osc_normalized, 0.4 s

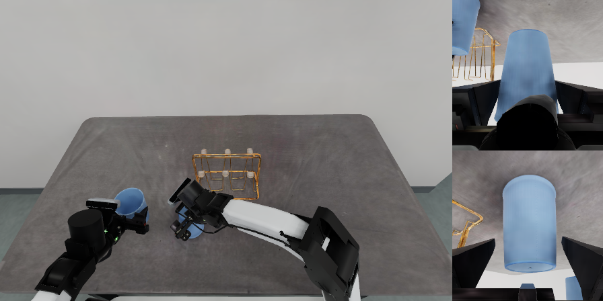R 286 111 81, 33 46 -83, -81 59 0, 87. L 268 258 172, 85 -15 -50, 17 99 -1, 74. Camera -49 -24 788, 65 2 -76, 1 -100 -2

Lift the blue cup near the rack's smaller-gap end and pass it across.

[-0.002, -0.001, -0.003, 0.000, 0.000, 0.000, -1.00, 0.000, 0.000, 0.000, 0.000, 0.000, 0.000, 0.27]
